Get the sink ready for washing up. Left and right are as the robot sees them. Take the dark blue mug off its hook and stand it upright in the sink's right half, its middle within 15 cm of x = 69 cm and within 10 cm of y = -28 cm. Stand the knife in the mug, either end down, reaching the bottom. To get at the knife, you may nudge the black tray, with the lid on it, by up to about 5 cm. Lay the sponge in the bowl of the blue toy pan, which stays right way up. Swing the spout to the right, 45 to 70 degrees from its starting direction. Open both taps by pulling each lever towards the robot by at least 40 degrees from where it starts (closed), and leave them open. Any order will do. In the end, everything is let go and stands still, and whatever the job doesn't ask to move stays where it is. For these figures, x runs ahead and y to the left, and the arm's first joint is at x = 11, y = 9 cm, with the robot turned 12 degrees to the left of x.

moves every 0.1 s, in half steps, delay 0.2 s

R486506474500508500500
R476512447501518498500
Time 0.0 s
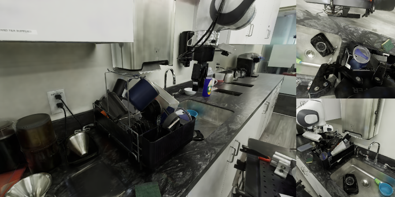C520 R552545393494600494445492417089e642436325

R464518422501526498500
R455520409501530498500
R455520406503532499500
R458518409502534501500
R459518411502534501500
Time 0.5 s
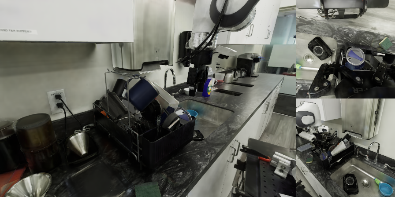C520 R546548381497600495435494424089e641436323

R460518412502534501500
R460518412502534501500
R458522413502534501500
R454528415502532501500
R451532419503532499500
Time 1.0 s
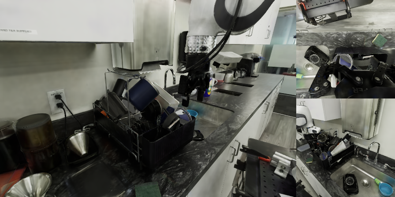C520 R539552364497600497421496438089e639436321

R449540422501532498500
R445544424500530500500
R440544428498530499500
R434548433498528499500
R429552437498526499500
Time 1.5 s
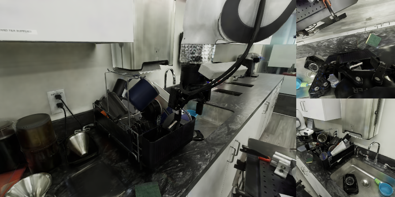C520 R531558349498600500412498453089e633436322

R427556440498526499500
R426562449499522497500
R425566454501520498500
R423570457501520498500
R422572461499518497500
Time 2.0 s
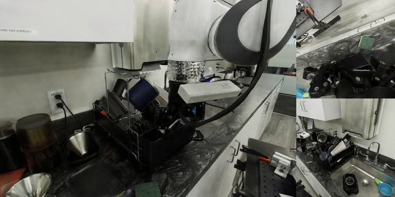C520 R520568338498600500406498467089e620437327

R422574461499518497500
R424570465498516499500
R439556473498512499500
R445548477498510499500
R451540483500510500500
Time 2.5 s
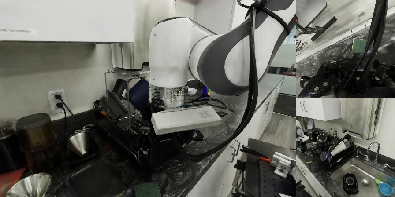C520 R510580331499600500403499476089e604441334

R456534487502510501500
R461530490502508501500
R467528492502506501500
R471522497502506501500
R474520499
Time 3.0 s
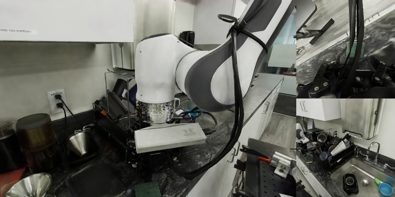C520 R504586328500600499402500481089e595446338

R475518498
R477518499504504501500
R478518497
R481514499
R484508502
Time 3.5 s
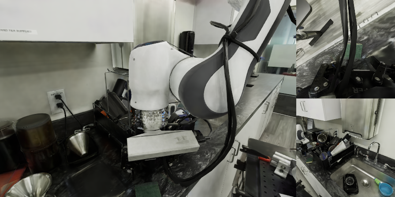C520 R501589326500600499401500483089e591448339

R488504507
R490502508
R493502507
R493502507
R495502504
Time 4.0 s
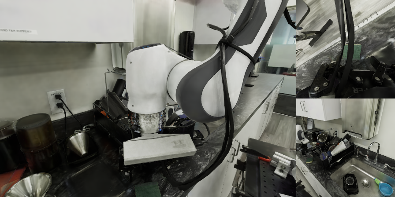C520 R500589326500600499401500483089e590449339

R496502502
hold
hold
hold
hold
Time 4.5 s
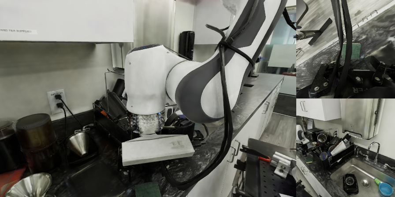C520 R499590327500600500401500484089e589450339

R501530498
R504558498
R505576493
R505582493
R503574495
R499558497
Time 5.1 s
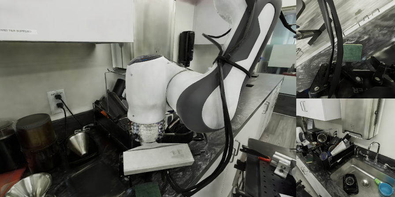C520 R500598326500600501401500483089e585453339

R497542498
R494530498
R494524498
R494520498
R497520498
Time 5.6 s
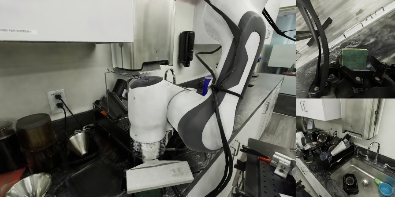C520 R500607326501600501401501483089e579458340

R497520498
R498520499
R498518499
R497512501
R497506501
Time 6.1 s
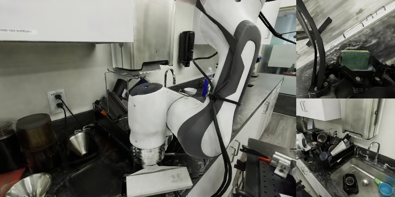C520 R500611326501600501401501483089e577460340

R496500499499500502464
R497498501499500502464
R498498499499500502467
R500500500499500502477
R500500500499500502485
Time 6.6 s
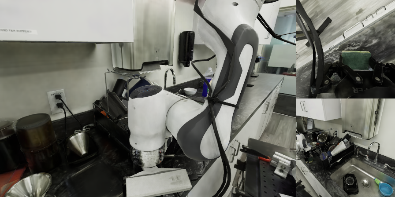C520 R500612326500600501401500484067e576460340

R503500499500500500485
R503500499500500500485
R504500501
R504500501
R504500501
R504500501
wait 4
R510454492
R517410482
R548380472
R580360468
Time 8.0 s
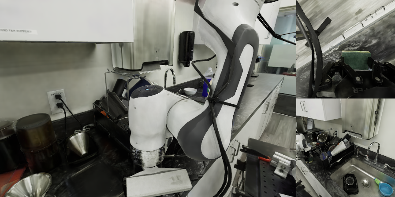C520 R499610325499600500401499483067e579458340

R603384495
R612414528503500495490
R612440552503500495490
R587462547
R579470547502500497490
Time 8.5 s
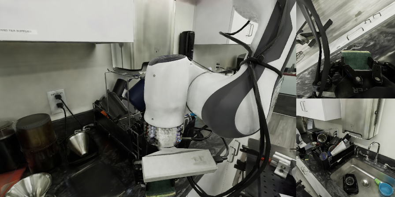C520 R512593325498600501401498485067e593447336

R574472548
R578474553
R560474543
R561472546501498503490
R563472550502500504490
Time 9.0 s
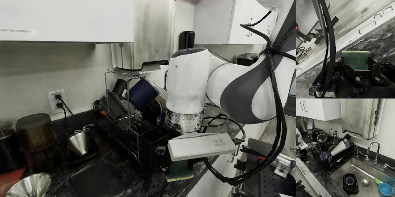C520 R525591335501600503401501485067e604441334

R570472560
R558474549
R559474552503498502490
R562472554
R568472561503498502490
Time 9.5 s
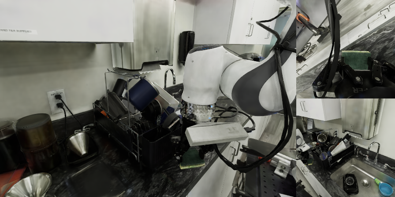C520 R536590343501600504401501486067e613438332

R554474552
R556474553
R559474555502500504490
R568474563
R553476553
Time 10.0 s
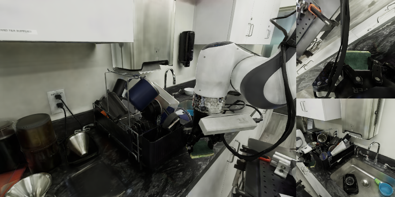C520 R547588353501600506401502486067e621437330

R554476556504500505490
R555476557504498505490
R563476567504498505490
R551478557
R551478564505498503490
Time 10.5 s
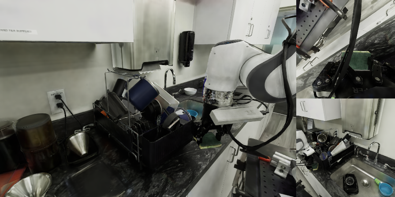C520 R558586363501600507401502488067e629436327

R549480570505498503490
R556482582505498503490
R545484569505496503490
R543486573506496502490
R541488579506496502490
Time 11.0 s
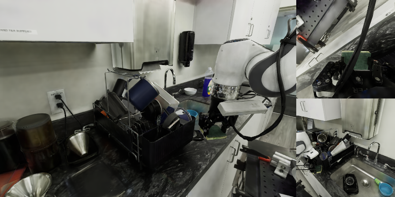C520 R568585374500600508401500489067e634436326

R543490590506498502490
R536492575
R531496579504498501490
R526502586504496501490
R526506600506496499490
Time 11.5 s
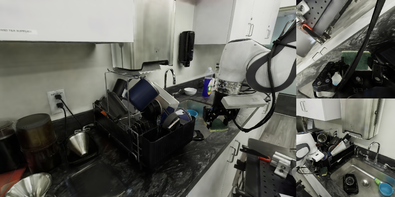C520 R575584386499599511400500490067e634436328

R519506586
R515510592
R510514599503498499490
R511516612
R511514594
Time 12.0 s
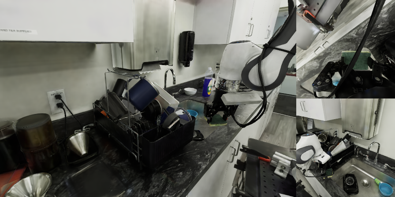C520 R579585399498599514400499490067e631436333

R508518598502498497490
R506518601504496498490
R505520613505496496490
R505518595
R507520599504498498490
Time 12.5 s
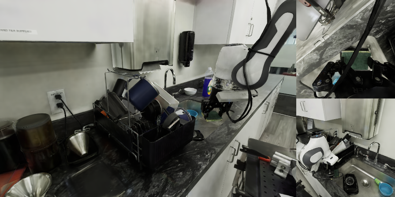C520 R581588414498599516400499491067e626438344

R507520604
R508520612504498498490
R507518597
R504520597
R503522602503498499490
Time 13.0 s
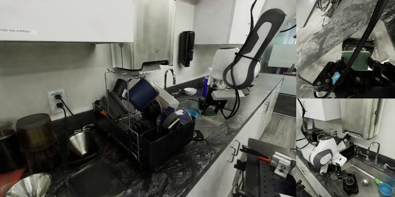C520 R584590429499598518400500492068e621441354

R504522612
R502518593
R502520596502498501490
R501522598503500502490
R500522607
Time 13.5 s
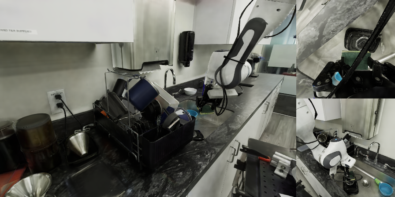C520 R586593443499598520400501492068e618445363

R495520589
R495522593502498501490
R493524595502498501490
R496524606503498502490
R494522588
